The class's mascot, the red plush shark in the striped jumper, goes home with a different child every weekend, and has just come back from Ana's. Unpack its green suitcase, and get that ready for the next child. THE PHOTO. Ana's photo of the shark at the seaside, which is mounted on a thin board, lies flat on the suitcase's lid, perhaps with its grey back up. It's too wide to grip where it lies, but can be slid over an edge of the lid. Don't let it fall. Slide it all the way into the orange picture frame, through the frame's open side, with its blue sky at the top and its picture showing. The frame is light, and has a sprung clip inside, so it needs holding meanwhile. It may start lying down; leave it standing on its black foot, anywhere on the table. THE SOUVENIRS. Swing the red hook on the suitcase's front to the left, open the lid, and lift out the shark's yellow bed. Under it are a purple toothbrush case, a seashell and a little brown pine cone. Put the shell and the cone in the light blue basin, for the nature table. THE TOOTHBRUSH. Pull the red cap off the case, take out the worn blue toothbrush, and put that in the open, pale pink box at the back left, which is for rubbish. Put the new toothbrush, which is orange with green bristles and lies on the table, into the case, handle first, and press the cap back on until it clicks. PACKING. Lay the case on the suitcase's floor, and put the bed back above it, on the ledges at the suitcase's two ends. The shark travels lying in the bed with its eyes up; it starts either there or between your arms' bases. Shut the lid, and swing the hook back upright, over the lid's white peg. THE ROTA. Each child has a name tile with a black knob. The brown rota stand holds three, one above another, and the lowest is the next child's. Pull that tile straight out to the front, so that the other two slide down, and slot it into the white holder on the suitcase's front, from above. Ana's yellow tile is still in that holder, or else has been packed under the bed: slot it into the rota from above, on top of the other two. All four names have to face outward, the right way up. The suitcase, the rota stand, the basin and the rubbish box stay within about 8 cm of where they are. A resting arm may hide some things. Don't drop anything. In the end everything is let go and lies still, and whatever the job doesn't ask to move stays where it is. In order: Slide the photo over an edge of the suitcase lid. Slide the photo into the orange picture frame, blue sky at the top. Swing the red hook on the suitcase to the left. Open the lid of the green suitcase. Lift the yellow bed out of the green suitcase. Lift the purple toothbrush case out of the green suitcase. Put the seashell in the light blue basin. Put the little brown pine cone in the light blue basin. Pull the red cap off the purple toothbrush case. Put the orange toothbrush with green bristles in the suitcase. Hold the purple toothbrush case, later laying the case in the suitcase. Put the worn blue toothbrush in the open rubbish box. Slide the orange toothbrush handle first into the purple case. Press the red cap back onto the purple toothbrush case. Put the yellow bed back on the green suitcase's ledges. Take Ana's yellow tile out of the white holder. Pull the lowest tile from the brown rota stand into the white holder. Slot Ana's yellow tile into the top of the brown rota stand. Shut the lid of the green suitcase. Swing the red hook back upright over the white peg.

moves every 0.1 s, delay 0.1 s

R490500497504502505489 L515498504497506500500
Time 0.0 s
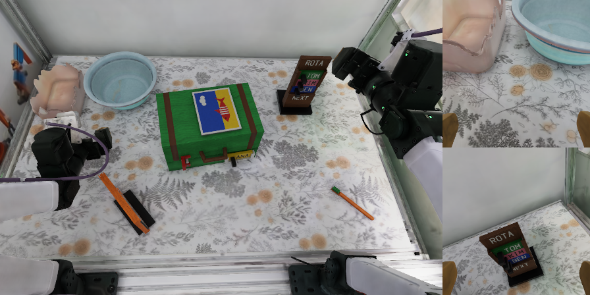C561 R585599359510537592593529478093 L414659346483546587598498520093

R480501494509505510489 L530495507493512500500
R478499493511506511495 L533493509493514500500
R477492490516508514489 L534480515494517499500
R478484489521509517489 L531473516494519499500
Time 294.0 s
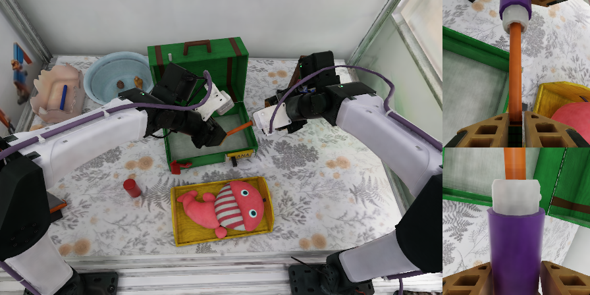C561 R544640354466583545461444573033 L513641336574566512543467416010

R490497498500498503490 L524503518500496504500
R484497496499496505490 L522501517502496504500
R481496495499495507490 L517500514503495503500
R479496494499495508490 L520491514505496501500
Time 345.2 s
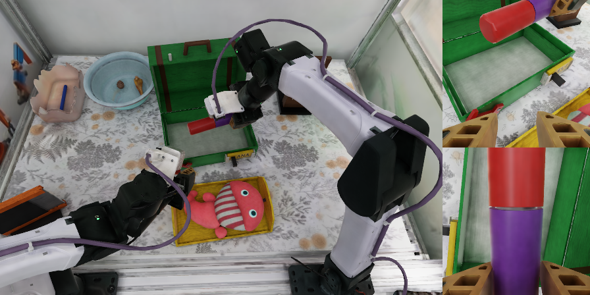C561 R515641349466593512467477591032 L487642314540548579591488461029

R494535504483524494490 L475519484481477510500
R493536506485522495490 L475521483481477511500
R492539508489518496490 L475521480482477511500
R491542508492515497490 L474520479483477511500
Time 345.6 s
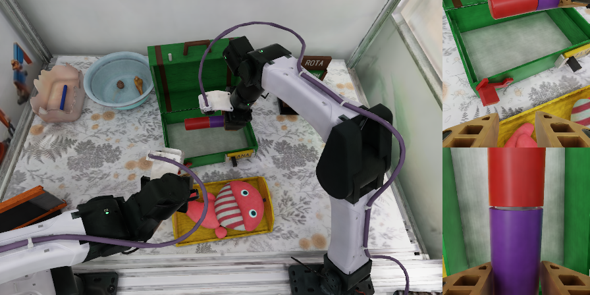C561 R513651353472596506487490599032 L485645309523564574597489480027

R493542503494510497490 L475519478484478511500
R494539501496506498490 L475517479486480510500
R496538497496503498490 L476515481488483509500
R498534494496502498490 L478511485492486508500
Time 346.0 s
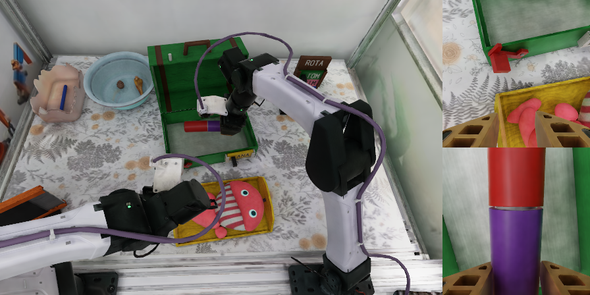C561 R512660354475597504495495600032 L482649303507576565600493498027

R498532494496502498490 L483509488494489507500
R498530493496501498490 L487507489495491506500
R498528494496501498490 L489506491495493506500
R499528493496501498490 L490506492496494506500
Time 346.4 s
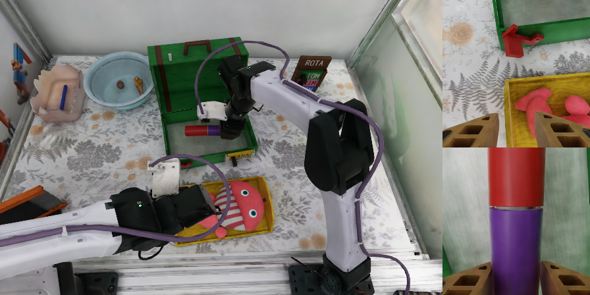C561 R512665354475597503496496600032 L481651301499580560600495507027

R499527492496501498490 L491506492496495505500
R500527491495501498490 L491506491496496505500
R499524492496501498490 L492505492496496505500
R497521491495500499490 L492504495497497504500
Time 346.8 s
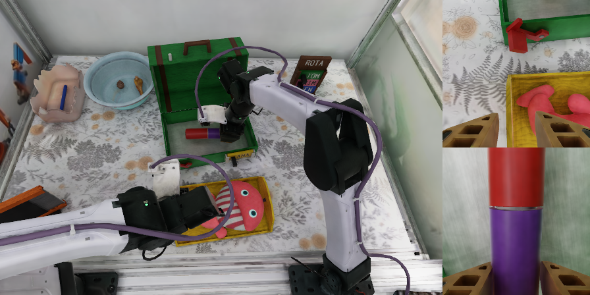C561 R513668353475597503496496600032 L481652300496581558599497511027

R497519489494498500490 L492505497498498504500
R497518490494498500490 L491505497498499504500
R496517490495498500490 L491505497498499504500
R496517490495499500490 L492505497498499504500
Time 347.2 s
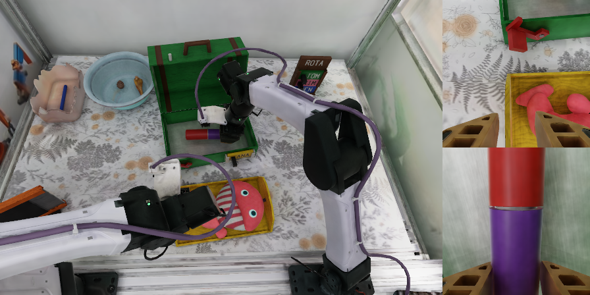C561 R513669353475597503496496600032 L481652299496582558599497512027

R496516490495499500490 L492504497498499504500
R497516490495499500490 L492505496498499504500
R497514490495499500490 L492504496498499504500
R496509492496499500490 L493504497499499503500
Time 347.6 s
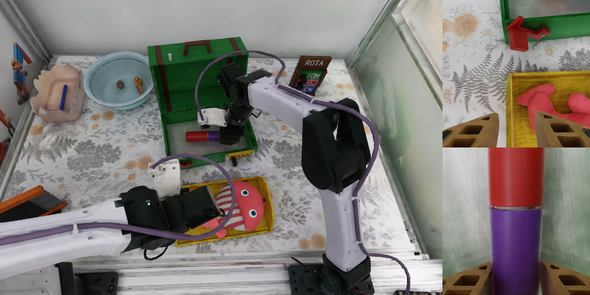C561 R513671352476597501496498600032 L480652299495582557599497512027

R497503496 L494503498
R498501497 L496502499
R498501498 L497502499
R499501498 L498502499
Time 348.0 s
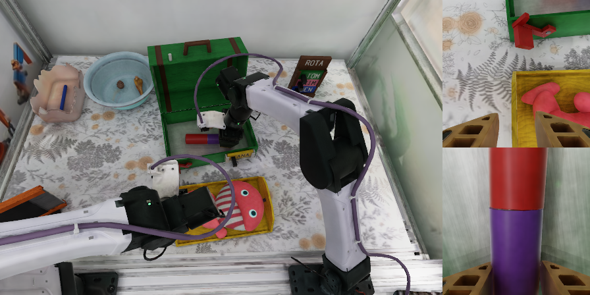C561 R512672351476597499495500600032 L479652299493582557599499513027

R499501498 L498502500
L498502500
L498502500
hold
hold
